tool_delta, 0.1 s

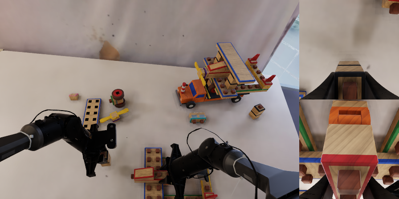R 46 675 200, -54 84 -1, 1 0 -100, 31. L -155 645 255, 25 97 3, 10 0 -100, 31. Camera 733, 0 79 61, 100 0 0

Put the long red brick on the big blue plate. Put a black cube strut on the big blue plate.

R522513517491508504469 L500500500500500500469
